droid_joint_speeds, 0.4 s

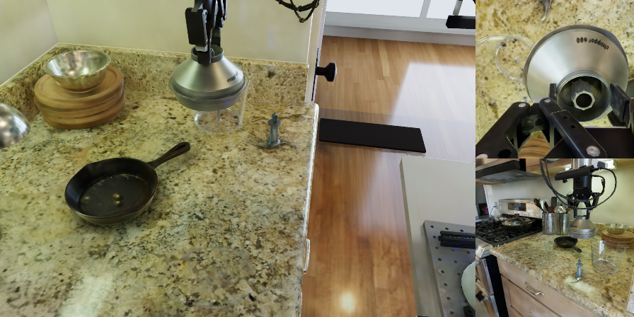R joints -9 0 -10 -120 -1 122 -18, 523 -185 221, 3 -3 -100, 3 100 -3, 57. Camera 315 467 517, 19 -77 -61, -97 -24 0

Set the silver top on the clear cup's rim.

[-0.18, 0.08, 0.10, 0.19, 0.00, -0.11, -0.08, 0.81]
